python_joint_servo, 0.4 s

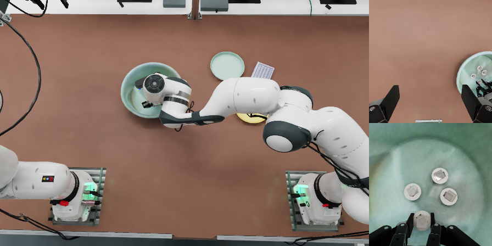R joints 53 62 16 -63 -32 134 52, 406 189 31, 24 11 -96, 45 -89 1, 32. L joints 2 8 0 -88 -3 97 0, 612 523 417, 3 -5 -100, 1 -100 5, 89. Camera -55 37 1038, 33 1 -94, 1 -100 -1
right.servo_j([0.917, 1.081, 0.273, -1.106, -0.559, 2.334, 0.911])
right.gripper.move(0.032)
left.servo_j([0.030, 0.138, 0.004, -1.541, -0.050, 1.697, 0.006])
left.gripper.move(0.089)

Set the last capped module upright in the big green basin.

right.servo_j([0.919, 1.131, 0.276, -1.042, -0.558, 2.329, 0.901])
right.gripper.move(0.020)
